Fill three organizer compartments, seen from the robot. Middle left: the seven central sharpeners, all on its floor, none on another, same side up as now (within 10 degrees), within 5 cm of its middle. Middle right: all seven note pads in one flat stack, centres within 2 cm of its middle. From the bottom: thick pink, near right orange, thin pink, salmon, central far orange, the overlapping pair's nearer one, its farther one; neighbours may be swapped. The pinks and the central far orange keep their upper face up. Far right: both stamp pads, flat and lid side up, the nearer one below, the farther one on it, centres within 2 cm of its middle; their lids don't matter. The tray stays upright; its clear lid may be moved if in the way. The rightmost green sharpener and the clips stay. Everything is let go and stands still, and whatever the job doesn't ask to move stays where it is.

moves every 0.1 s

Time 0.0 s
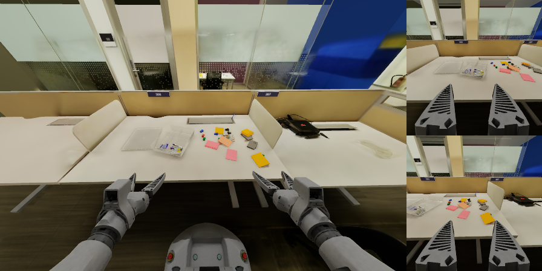C539 R575615323498538593600501501118e557563162 L443616319497540592600500503119e447558158 E500539

B503504500
B506508498
B509511496
B512515495
B514516494
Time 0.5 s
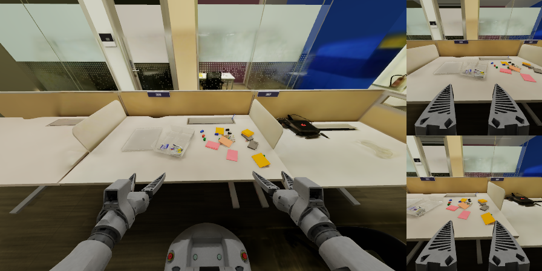C538 R570616330501538593600501499118e549564170 L439617329500540592600500501119e439559168 E500539

B515517494
B515517494
B515518494
B515518494
B515518494
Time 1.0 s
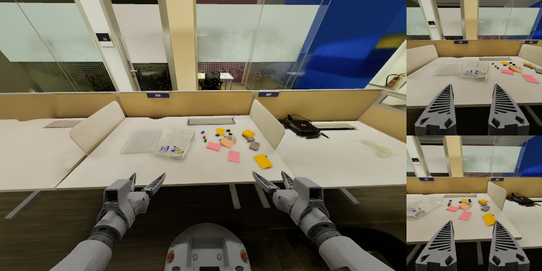C539 R573614327500538593600501499118e552562166 L442615325499540592600500501119e442557164 E500539

B515518494
B515517494
B515517494
B515517494
B515518494
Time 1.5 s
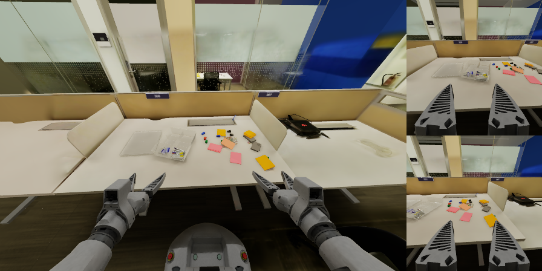C538 R573612327499538593600501501118e554560166 L441613324498540592600500502119e444555162 E500539

B515518494
B515518494
B515518494
B515518494
B515518494
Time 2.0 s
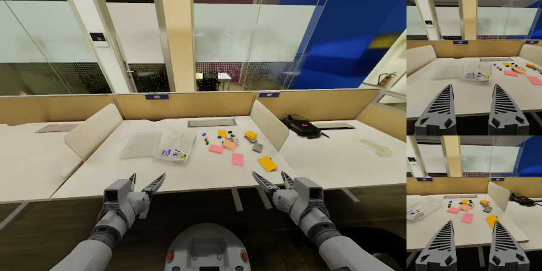C539 R571613332500538593600501500118e551560171 L440614330499540592600500501119e441556168 E500539

B515517494
B515517494
B515517494
B515518494
B515518494
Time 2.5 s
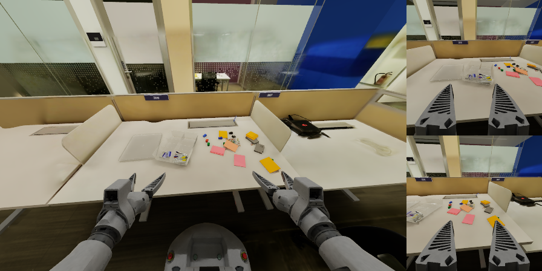C538 R571616325500538593600501499118e549564165 L439617324499540592600500501119e440559162 E500539

B515518494
B515518494
B514518494
B514518494
B514518494
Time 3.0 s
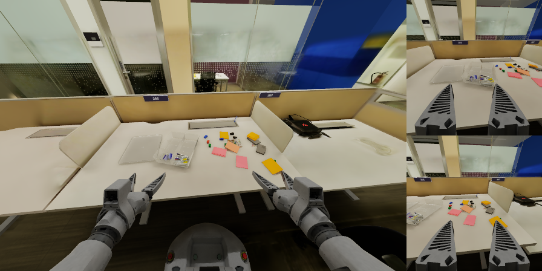C538 R574612325500538593600501499118e553559165 L443613324499540592600500501119e443555162 E500539

B515517494
B515517494
B515517494
B515518495
B515518494
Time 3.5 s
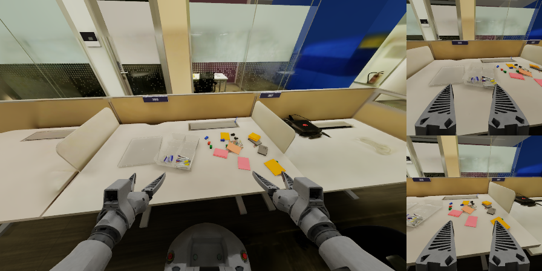C538 R573608327500538593600501500118e552555167 L442609326499540592600500501119e443551164 E500539

B515518494
B515518494
B515518494
B515518494
B515518494
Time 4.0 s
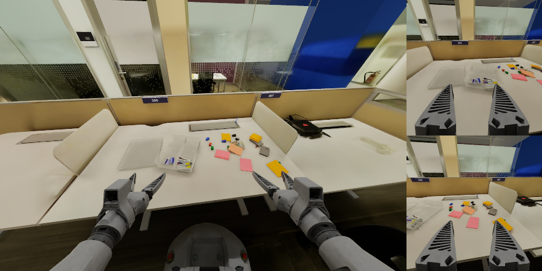C539 R572616328500538593600501499118e551563167 L440617326499540592600500501119e441559165 E500539

B515518494
B514518494
B514517494
B514517494
B515517494
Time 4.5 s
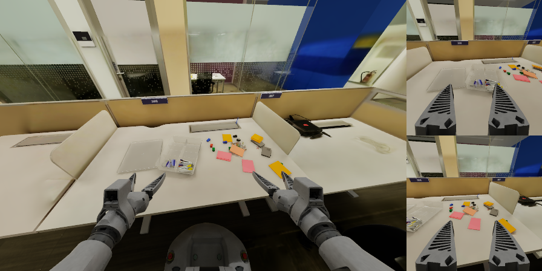C538 R572614326500538593600501500118e552561166 L441615324499540592600500501119e442557163 E500539

B515518494
B515518494
B515518494
B515518494
B515518494
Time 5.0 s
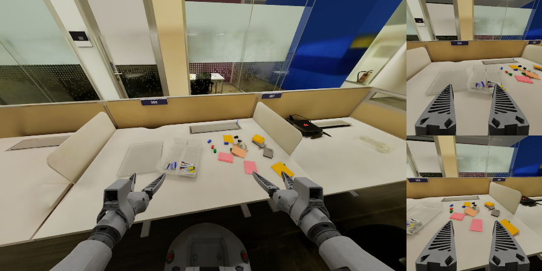C539 R574613326499538593600501500118e554561166 L442614324498540592600500502119e445556162 E500539

B514518495
B514518494
B514518494
B515518494
B515518494
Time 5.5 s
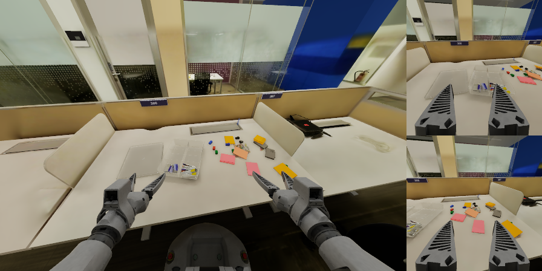C539 R574610327500538593600501500118e554558166 L442612324499540592600500502119e444554163 E500539

B515518494
B515518494
B515518494
B515518494
B514518494
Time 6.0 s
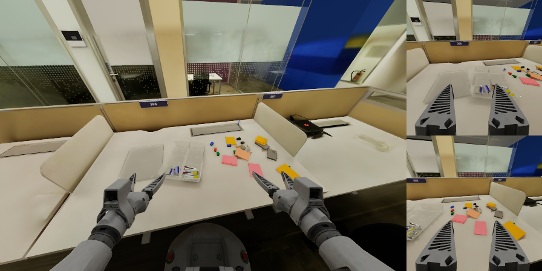C539 R577616325499538593600501501118e558563165 L445617321498540592600500503119e449559160 E500539

B514518494
B514518494
B515517494
B515517494
B515517494
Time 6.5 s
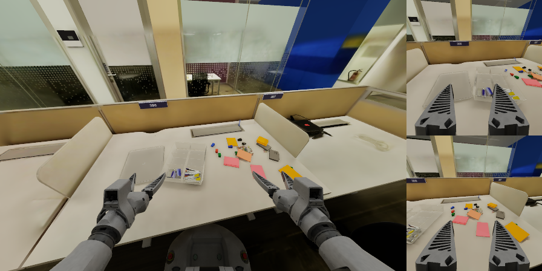C538 R573613328500538593600501500118e553561167 L441614325499540592600500502119e443556164 E500539

B512514496
B508510498
B505507499
B503504499
hold
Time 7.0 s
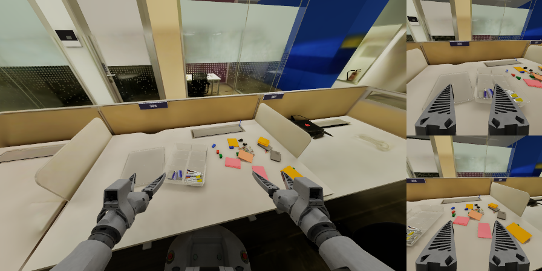C538 R571613325500538593600501500118e551562166 L439614323499540592600500501119e441556162 E500539

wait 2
R491506510500496498500 L498499499
R482512520500491496500 L496498498500499500500
R476514526500489496500 L495497498
R477512528500489496491 L490495496500497500500
R478512529500489495491 L487494494500496500500e497489496
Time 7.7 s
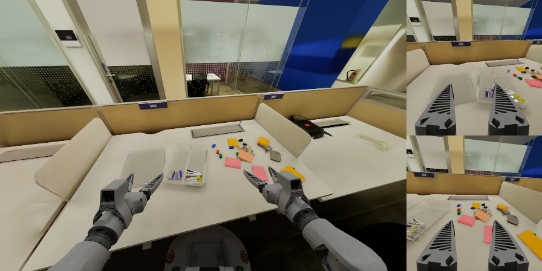C538 R562620335489540591599495514111e559575173 L436613322496540592600500504119e441554161 E500539

R479511529500489495495 L485494494500495499500e495488496
R478511530500489495495 L484494493500496500500
R477511530500489495495 L481492492500495500500
R478510530500489494500 L479492492500494500500
R479509530499489494496 L477491491500494500500e499485496
